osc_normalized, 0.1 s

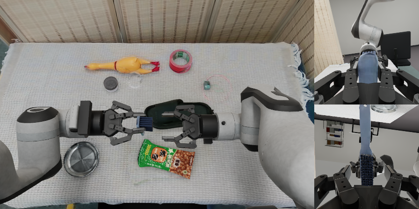R 453 -44 236, -5 100 -1, -99 -5 -12, 64. L 447 35 275, 7 -100 -2, -99 -7 -14, 32. Camera 224 -29 893, 42 2 -91, 6 -100 0

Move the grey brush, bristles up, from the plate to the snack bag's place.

[0.000, 0.000, 0.000, 0.000, 0.000, 0.000, -0.51, -0.002, -0.001, 0.002, -0.010, -0.001, -0.002, 0.99]
